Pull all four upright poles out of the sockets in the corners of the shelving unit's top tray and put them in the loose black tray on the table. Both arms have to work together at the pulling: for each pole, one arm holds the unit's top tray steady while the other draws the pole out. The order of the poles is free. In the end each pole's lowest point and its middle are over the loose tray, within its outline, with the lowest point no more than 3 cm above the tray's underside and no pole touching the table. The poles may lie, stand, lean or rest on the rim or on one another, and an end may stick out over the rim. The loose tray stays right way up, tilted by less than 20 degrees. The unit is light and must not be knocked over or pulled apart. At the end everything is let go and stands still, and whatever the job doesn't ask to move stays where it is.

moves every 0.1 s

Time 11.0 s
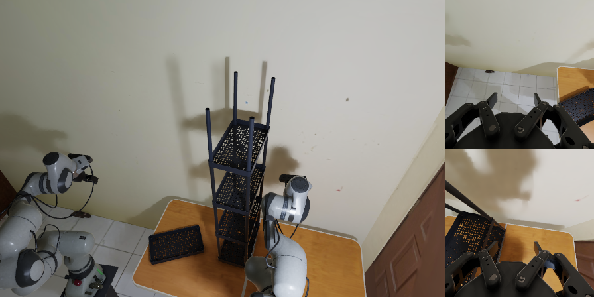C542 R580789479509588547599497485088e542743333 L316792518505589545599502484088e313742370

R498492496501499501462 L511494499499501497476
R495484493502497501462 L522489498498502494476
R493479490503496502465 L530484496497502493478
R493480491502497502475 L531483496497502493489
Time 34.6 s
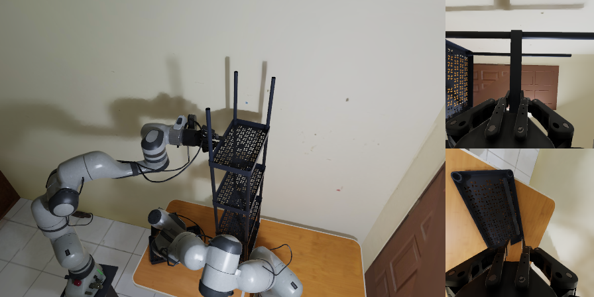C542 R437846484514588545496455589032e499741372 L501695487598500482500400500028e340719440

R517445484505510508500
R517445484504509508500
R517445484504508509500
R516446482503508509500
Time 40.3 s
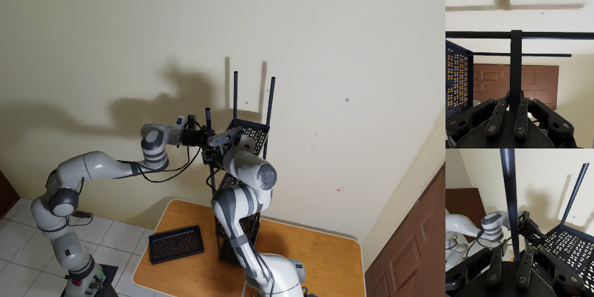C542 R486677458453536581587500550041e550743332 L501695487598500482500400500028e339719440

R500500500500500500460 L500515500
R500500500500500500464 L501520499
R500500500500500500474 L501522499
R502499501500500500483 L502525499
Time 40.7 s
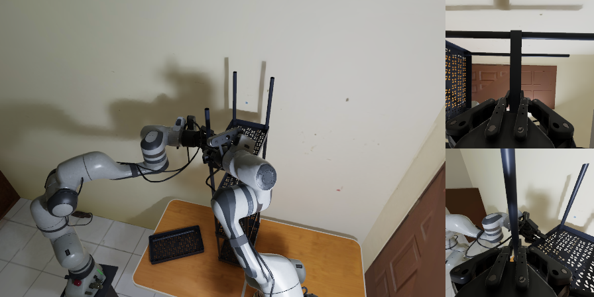C542 R486677458453536580586500550016e550743333 L500695487598497482498400501028e339719440

R503493501500500500484 L502525499500501503490
R503488501500500500484 L502525499500501504490
R503480500 L502525499501501504490
R503473500 L503525498501501504490
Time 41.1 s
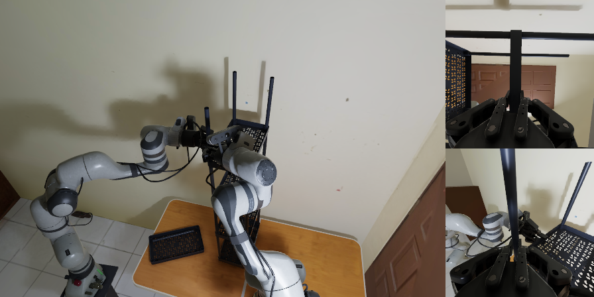C542 R486674458453538580586500551016e550741334 L500695487598497482497400501028e339719440

R503470500503501502490 L503525498501501504490
R502482501 L503524498501501504490
R499497501 L503519498501501504490
R500498499 L503515498501501504490
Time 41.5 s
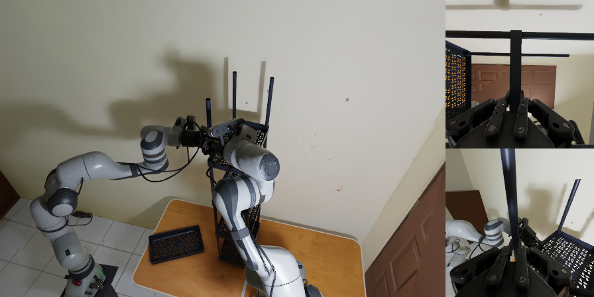C542 R486667458453536581586500551016e549738337 L500695487598497482497400501028e339719440

L503512498501501504490
R500500500 L503509498500501503490
L503507499
L503504499
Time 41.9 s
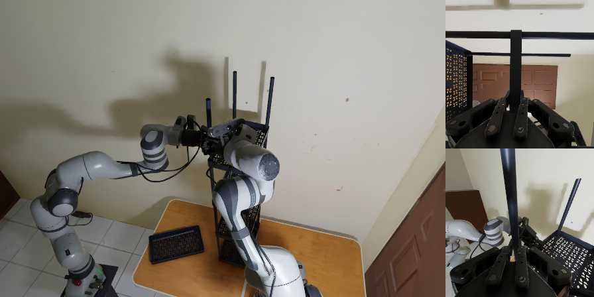C542 R487667458453536581586500550016e549738337 L500695487598499482499400500028e339719440

L503501499
L502500499
hold
hold
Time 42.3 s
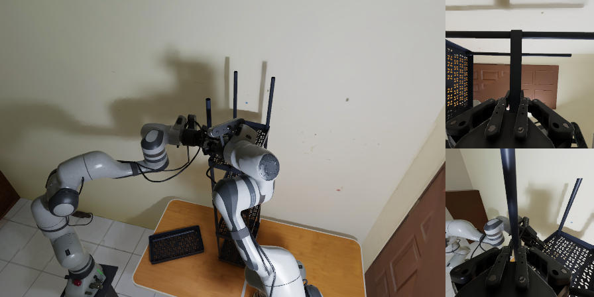C542 R487667458453536581586500550016e549738337 L501695487598500482500400500028e340719440

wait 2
R492504490498499496490
R484508481497498493490
R479512475497497491490
R481515478498496491490
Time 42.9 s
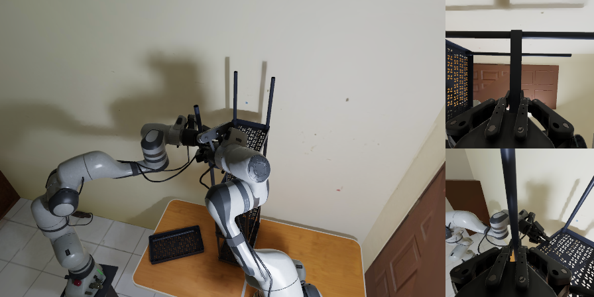C542 R480671450455544578584493553016e548738338 L501695487598500482500400500028e340719440

R482516480498496491490
R483519481498497491490
R483523483497497490490
R482526485498497491490
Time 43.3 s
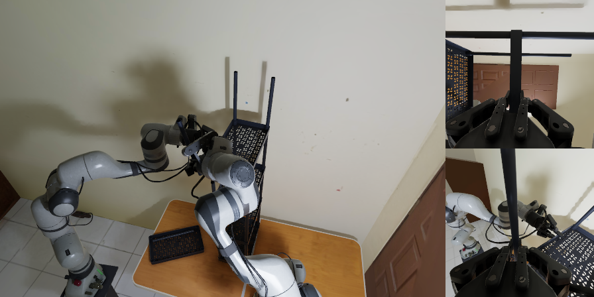C542 R472680443458553573580483558016e548739337 L501695487598500482500400500028e340719440

R484527489498497491490
R486531492499497491490
R487532495499497491490
R488532497499497491490
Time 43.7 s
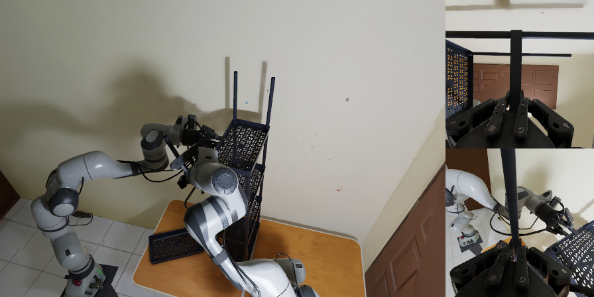C542 R465693440463560570574474562016e548741335 L501695487598500482500400500028e340719440

R489533499499497492490
R490534502499498492490
R491534503500498492490
R491534504500498493490
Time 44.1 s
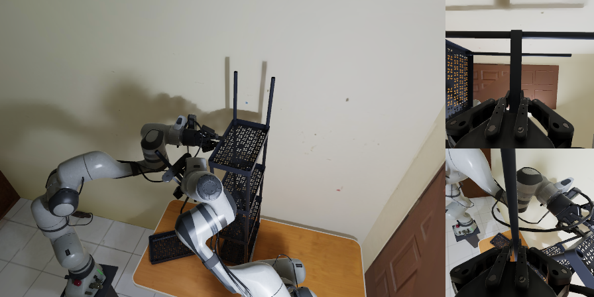C542 R461708440469566568569466564016e547742333 L501695487598500482500400500028e340719440

R492533505499498493490
R493534506499498493490
R493533507500498493490
R494534509501498494490
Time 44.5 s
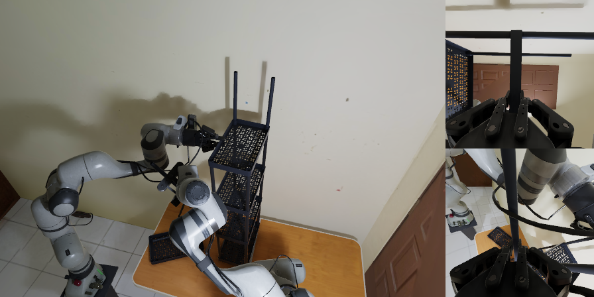C542 R457722443474570566563460567016e547744332 L501695487598500482500400500028e340719440

R495534508500498494490
R494533508500498493490
R494533508500498493490
R493533510500498494490
